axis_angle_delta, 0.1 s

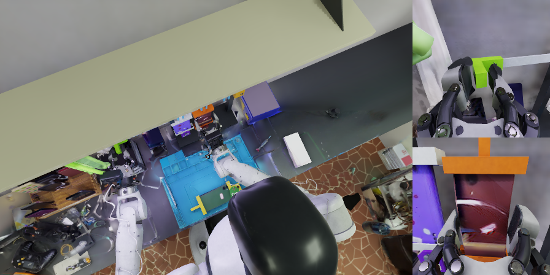R 539 -57 209, 95 3 32, 3 -100 0, 80. L 518 308 324, 95 -19 26, -20 -98 -1, 22. Camera 190 89 1228, 24 -11 -96, -41 -91 0

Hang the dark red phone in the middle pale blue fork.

right position: 0.1 -0.2 0.5; rotation: -0.08 -0.46 -0.88 0.4; gripper: 6.1
left position: 0.0 0.0 0.0; gripper: 2.1
